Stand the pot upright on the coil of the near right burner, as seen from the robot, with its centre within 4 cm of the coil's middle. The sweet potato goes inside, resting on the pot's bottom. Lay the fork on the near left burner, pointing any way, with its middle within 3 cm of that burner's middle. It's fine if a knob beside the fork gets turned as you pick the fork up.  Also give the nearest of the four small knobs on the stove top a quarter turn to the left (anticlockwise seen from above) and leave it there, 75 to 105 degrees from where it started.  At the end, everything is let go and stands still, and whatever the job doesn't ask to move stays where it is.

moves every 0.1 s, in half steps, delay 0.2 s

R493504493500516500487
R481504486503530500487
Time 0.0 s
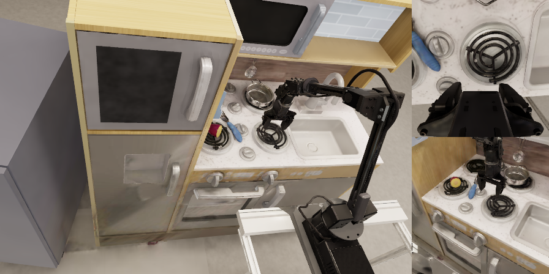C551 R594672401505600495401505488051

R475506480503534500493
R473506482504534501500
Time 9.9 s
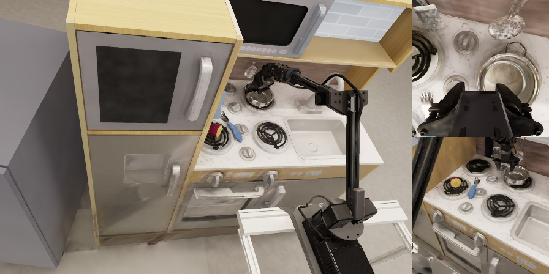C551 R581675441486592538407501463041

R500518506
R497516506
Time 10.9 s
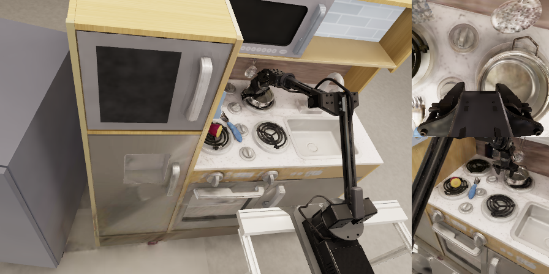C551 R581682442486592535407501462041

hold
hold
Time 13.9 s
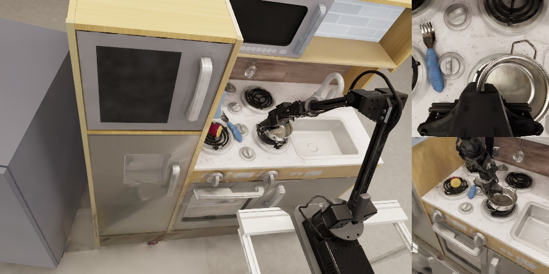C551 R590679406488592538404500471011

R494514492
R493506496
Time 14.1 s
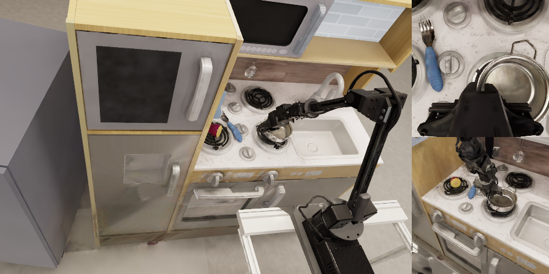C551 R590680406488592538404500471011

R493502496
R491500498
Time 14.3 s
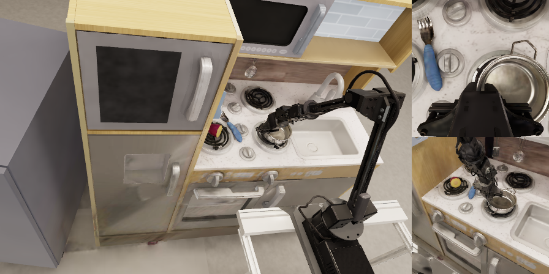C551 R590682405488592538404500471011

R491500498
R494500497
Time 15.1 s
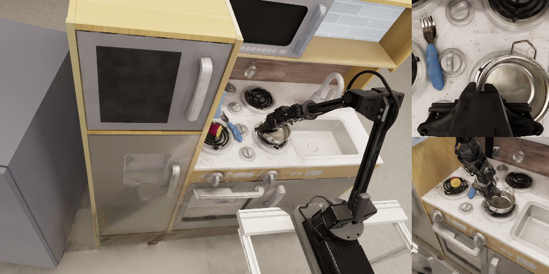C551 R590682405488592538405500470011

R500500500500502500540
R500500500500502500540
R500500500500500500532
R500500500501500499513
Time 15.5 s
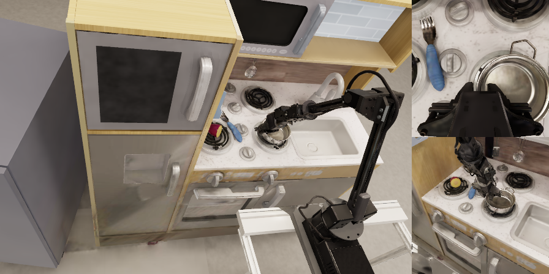C551 R589682405488591538404499471029

hold
hold
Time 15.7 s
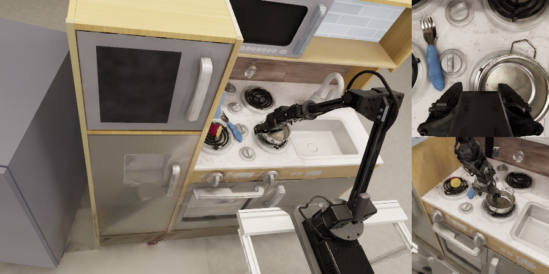C551 R589682405488591539404499471049

hold
hold
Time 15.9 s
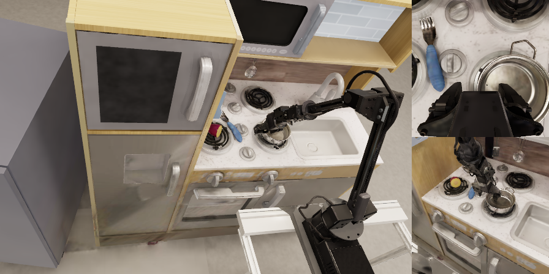C551 R589682405488591539404500471050

R499468499497494497500
R494438497496490496500
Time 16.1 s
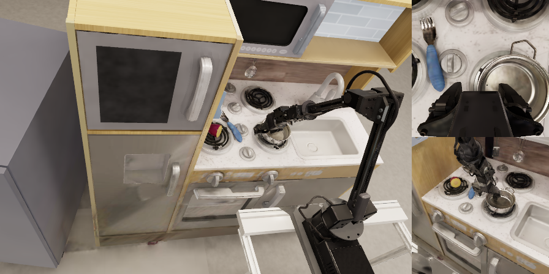C551 R589682405488591539404500471050

R480438501494484495500
R472452502494478495500
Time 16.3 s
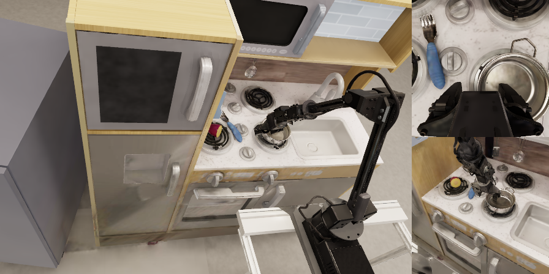C551 R589680404488593536405500470050

R453474498491472492500
R440486495488470489500
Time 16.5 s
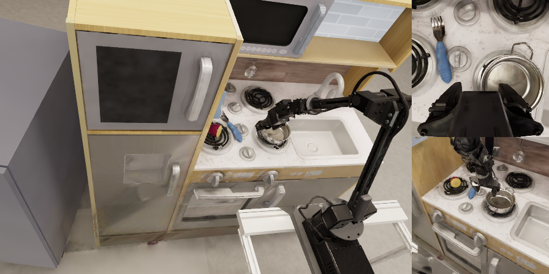C551 R588675403488594532407501464050

R429494490487464488500
R424502486485460487500
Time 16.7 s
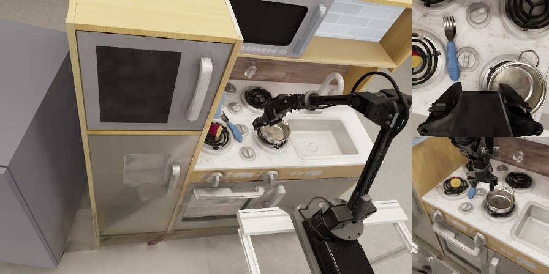C551 R583672404488595528410502456050

R425506484482460484500
R424506486482462484500
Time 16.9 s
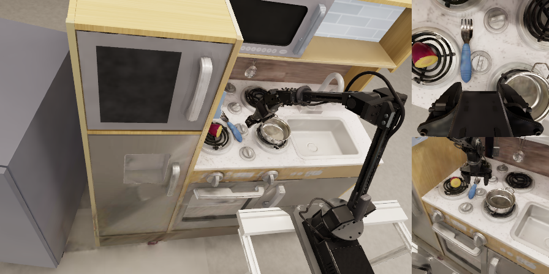C551 R577671403488597523416503446050

R453504490490476491500
R461506489491478492500
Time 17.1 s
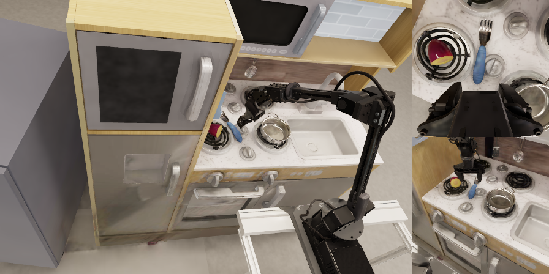C551 R570671402490598515424503435050

R461506492490476491500
R457506494490476491500
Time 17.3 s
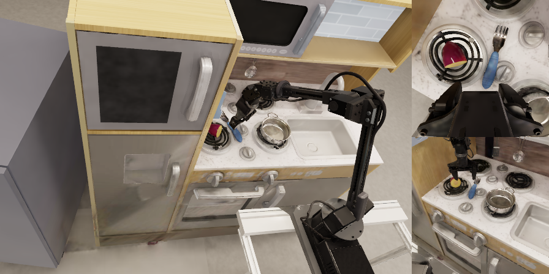C551 R565672401492599512429502429050

R473506492493486493500
R478506494494488495500
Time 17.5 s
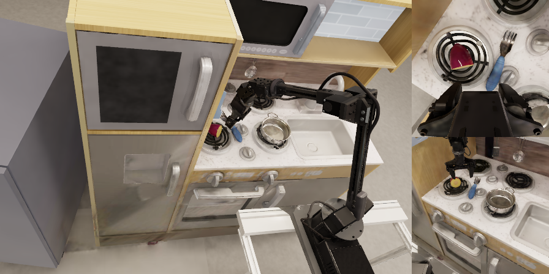C551 R561672401493599508435502424050

R481506494493488493500
R481506494494488495500
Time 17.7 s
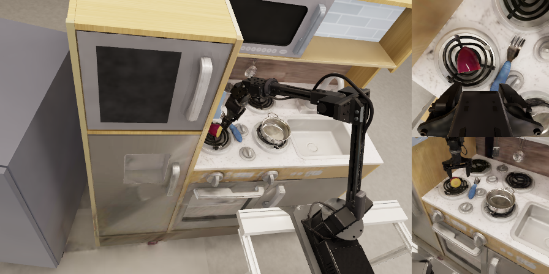C551 R558672400494600506439501421050

R484508494494488495500
R486506495494490495500
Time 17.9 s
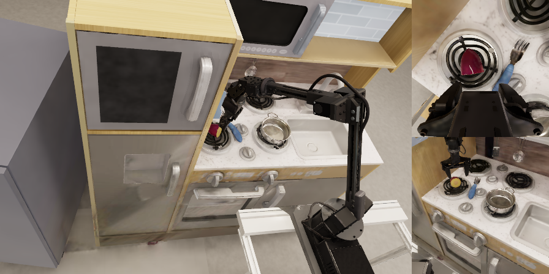C551 R556673400496600504442500419050

R486504498496492496500
R487504496496492496500
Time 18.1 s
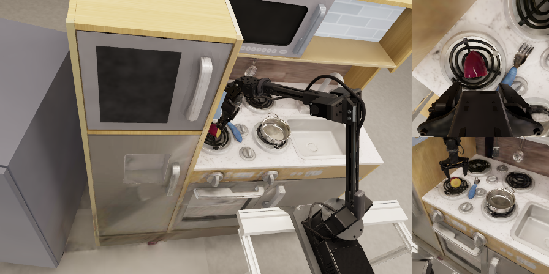C551 R555674400497600502445500417050

R488504495496492496500
R493504496498496496500
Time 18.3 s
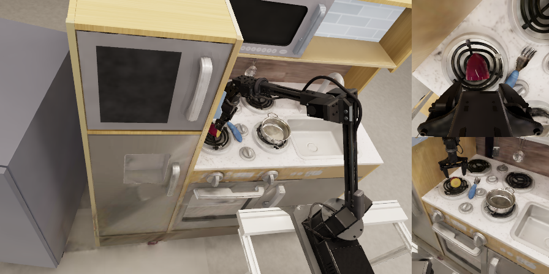C551 R553674400497600501446499416050

R497502497
hold
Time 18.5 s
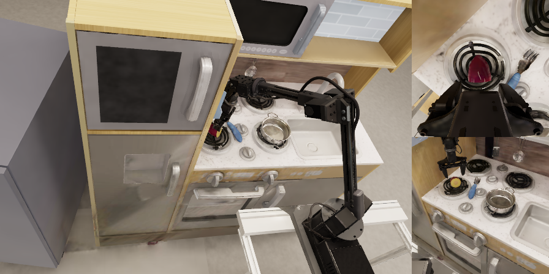C551 R552674400498600500448499414050

hold
hold
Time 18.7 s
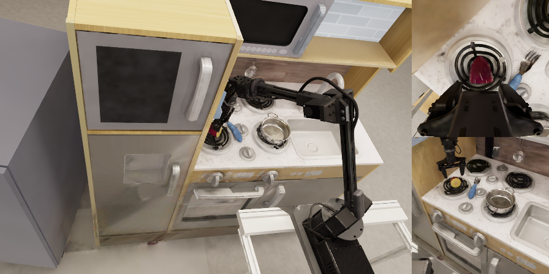C551 R552674399498600500449499414050

hold
hold
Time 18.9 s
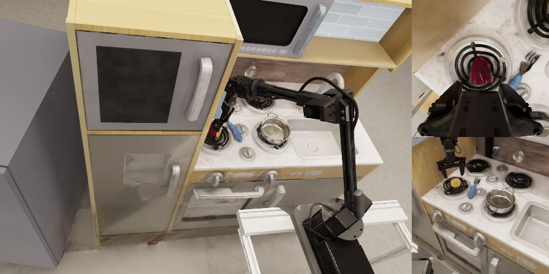C551 R552674399498600500449499414050

hold
R503516500
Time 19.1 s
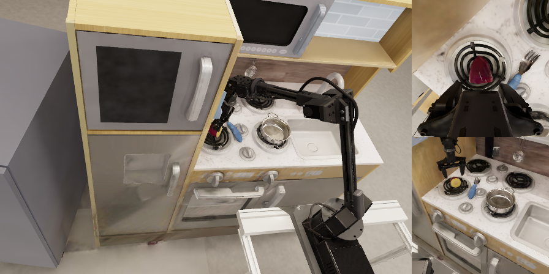C551 R552674399499600500449499414050

R501530499
R501536499
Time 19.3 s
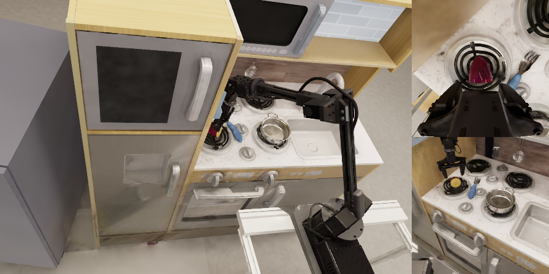C551 R552675399499600500449499414050

R499530501
R499524501
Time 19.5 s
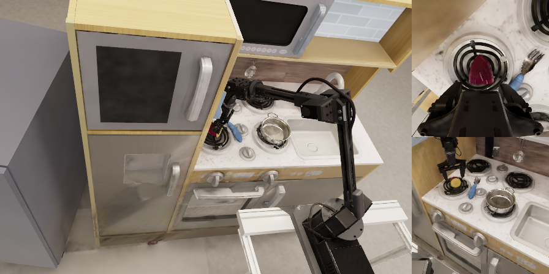C551 R553677399500600498449499414050

R500518503
R499518501
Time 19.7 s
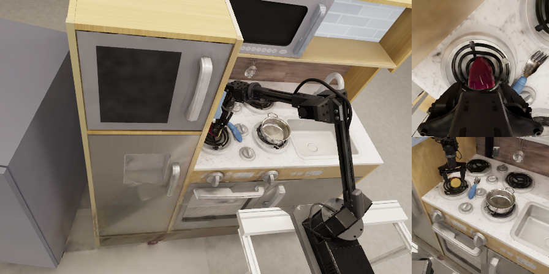C551 R553680399500600498449499414050

R499518501
R499518501
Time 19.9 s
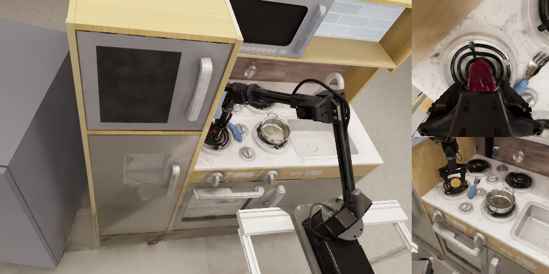C551 R553681399500600498449499414050

R499514501
R497508503
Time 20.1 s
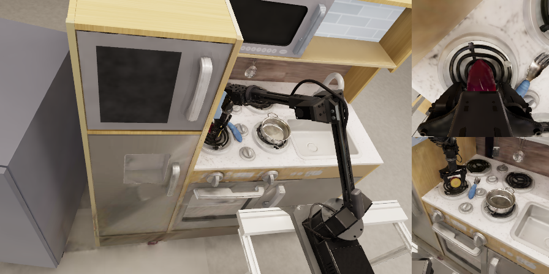C551 R553683399500600498449499414050

R497504503
hold
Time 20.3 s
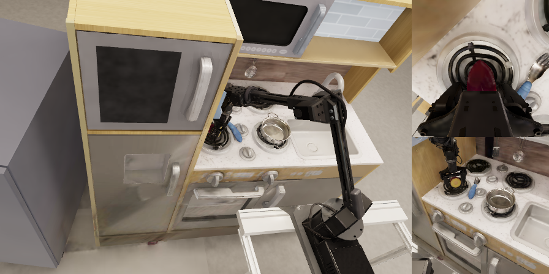C551 R553684399501600498449499414050

hold
hold
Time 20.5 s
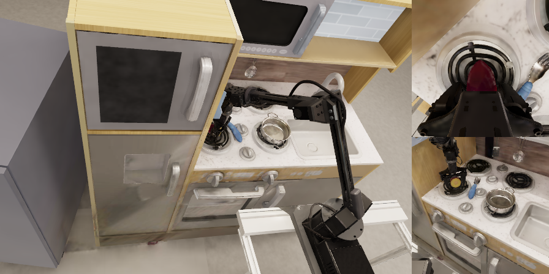C551 R553685399501600498449499414050

R499502501501500501460
R501500501500500500460
R500500500500500500462
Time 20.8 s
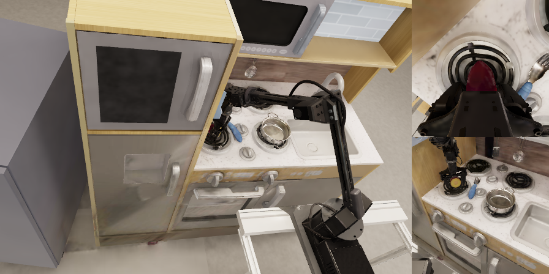C551 R553685399500600498449499414045

R500500500500500500463
R501500501500500500463
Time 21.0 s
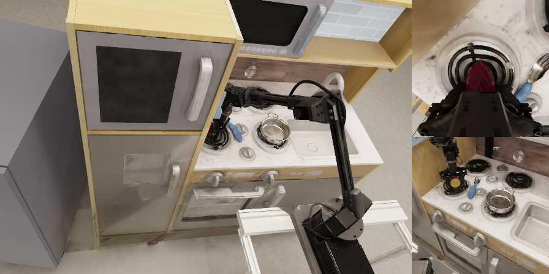C551 R553685399500600498449499414038

R510470501500502500490
R520440505500504500490
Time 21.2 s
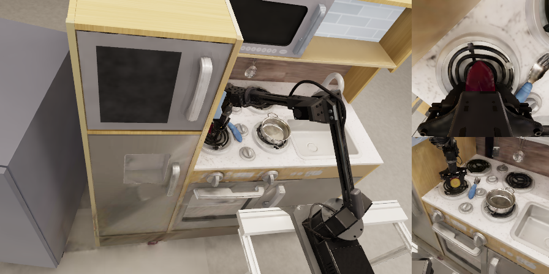C551 R553685399500600498449499414038

R537438509501512501490
R552446511501520501490
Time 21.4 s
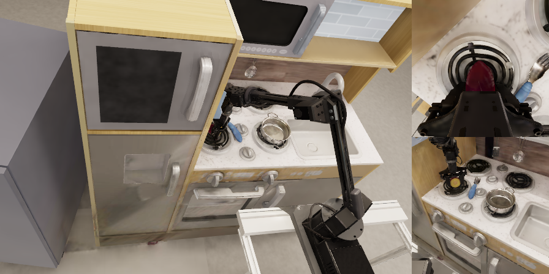C551 R553683399500600498449499414038

R572466513500526500490
R582476517500532500490
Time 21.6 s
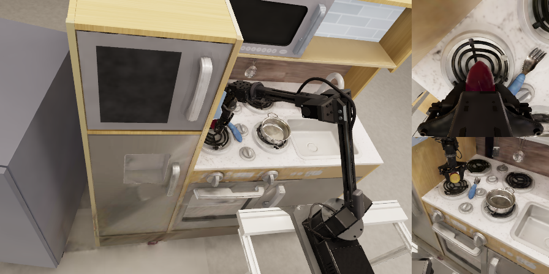C551 R555678399499600500447499415038

R572482516500528500490
R573482517501526501490
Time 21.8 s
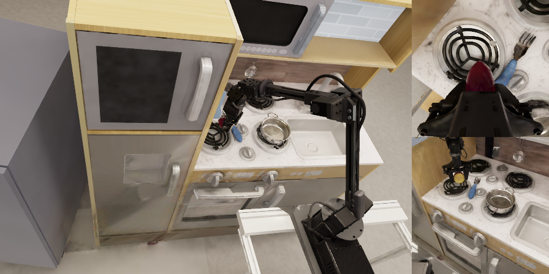C551 R561675399500600498441499419038

R576484517503528503490
R579484517501530501490
